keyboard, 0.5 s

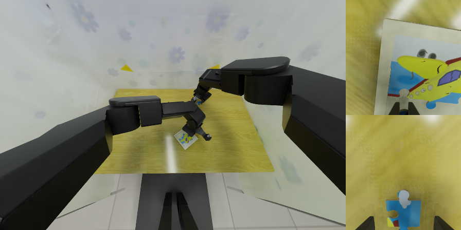R 202 565 440, 1 100 0, -68 0 73, 45. L 109 557 199, -1 100 -1, -68 -2 -73, 6. Base. Camera 596, 1 87 49, 100 -1 0

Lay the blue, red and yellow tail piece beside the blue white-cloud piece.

L> a47 r8 w37 k1 e3 l1 x3
